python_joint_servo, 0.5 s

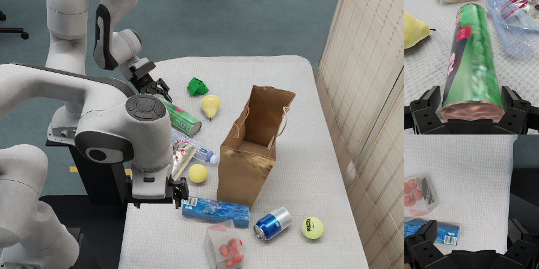R joints -1 -40 1 -154 0 114 45, 329 -247 289, -2 -1 -100, -100 -1 2, 85. L joints 7 15 43 -166 -90 115 132, 270 343 32, 62 -53 -58, -65 -76 0, 72. Camera 444 -735 1108, -1 66 -75, 100 2 0
right.servo_j([-0.010, -0.693, 0.017, -2.693, 0.005, 1.985, 0.779])
right.gripper.move(0.085)
left.servo_j([0.128, 0.263, 0.742, -2.902, -1.566, 2.008, 2.307])
left.gripper.move(0.072)

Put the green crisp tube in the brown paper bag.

left.servo_j([0.115, 0.139, 0.788, -2.911, -1.466, 2.073, 2.206])
left.gripper.move(0.035)
